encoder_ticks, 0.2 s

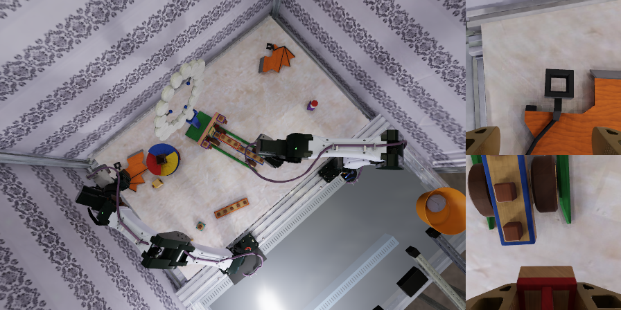R joints 44 95 75 -63 -3 31, 223 -73 111, 5 11 -99, 24 -97 -9, 31. L joints 24 140 121 -33 21 26, 592 482 79, 66 -11 -74, -19 -98 -2, 58. Camera 259 98 950, 9 -6 -99, -65 -76 -1
2549,3124,2901,1329,2020,2403,31,2323,3646,3426,1676,2291,2344,58

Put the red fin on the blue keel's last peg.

2567,3158,2940,1352,2019,2374,0,2318,3643,3433,1694,2321,2343,58
